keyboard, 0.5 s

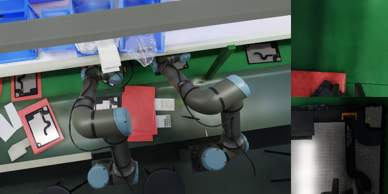R 151 1395 594, 0 100 -2, -22 2 98, 21. L -154 1403 497, 9 100 0, 22 -2 -98, 23. Camera 1422, 0 97 22, 100 0 0

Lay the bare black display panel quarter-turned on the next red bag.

R> d90 f1 w13 q1 L> d107 w28 k1 q1 j3
